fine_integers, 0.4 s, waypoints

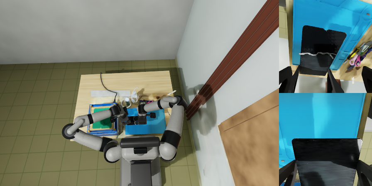R 279 -25 156, -1 1 -100, -100 -3 1, 76. L 277 92 225, 10 -30 -95, 96 28 1, 89. Camera -115 8 1382, 47 -1 -88, -3 -100 0
27894,-2525,15638,22574,-21819,-268,7618,27679,9217,22475,17243,22866,-2697,8922

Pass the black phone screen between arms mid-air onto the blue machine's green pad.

28025,-2689,15639,22591,-21813,-125,6221,27736,7393,20200,19302,21857,-2723,8921
